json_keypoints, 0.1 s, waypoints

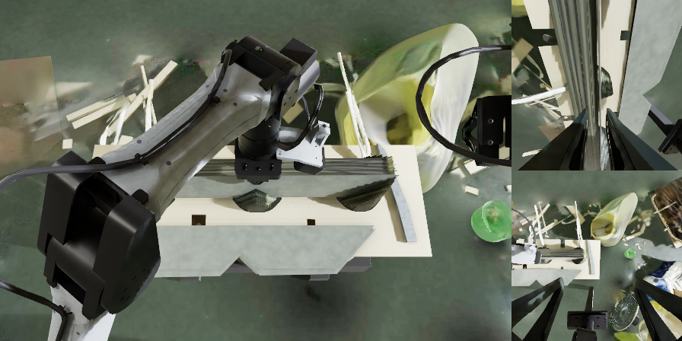R 282 -293 310, 48 -1 -88, 2 -100 2, 98. L 331 -7 94, -4 1 -100, -100 2 4, 27. Camera 53 2 712, 41 -1 -91, -1 -100 1
{"right": {"points": [224.0, -291.6, 415.1, 280.6, -233.6, 308.7, 282.8, -351.8, 311.2]}, "left": {"points": [336.6, -8.5, 214.3, 307.9, -6.9, 95.5, 354.5, -7.7, 93.4]}}

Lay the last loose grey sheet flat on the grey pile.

{"right": {"points": [224.0, -291.6, 415.2, 280.8, -233.6, 308.9, 283.0, -351.8, 311.4]}, "left": {"points": [330.9, -7.4, 223.1, 306.0, -5.2, 103.5, 352.3, -5.5, 102.8]}}
